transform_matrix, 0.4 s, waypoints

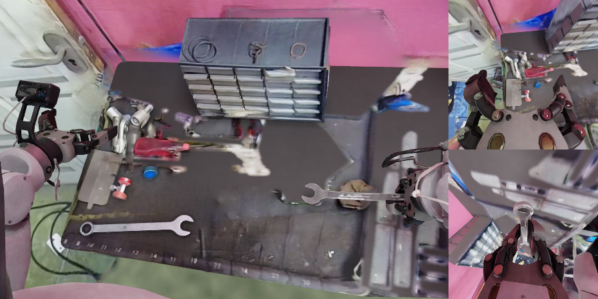R 361 -351 102, 27 16 -95, -96 2 -27, 14. L 450 243 203, 79 -13 -59, -14 -99 2, 121. Camera 103 -191 871, 40 20 -89, 11 -98 -18
right matrix: 0.023 -0.962 0.272 0.361 -0.988 0.021 0.156 -0.351 -0.156 -0.272 -0.950 0.102; gripper: 0.014
left matrix: 0.591 -0.139 0.795 0.450 -0.065 -0.990 -0.125 0.243 0.804 0.022 -0.594 0.203; gripper: 0.121

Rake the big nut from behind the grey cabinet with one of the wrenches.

right matrix: 0.077 -0.898 0.434 0.419 -0.994 -0.035 0.104 -0.376 -0.078 -0.439 -0.895 0.123; gripper: 0.000
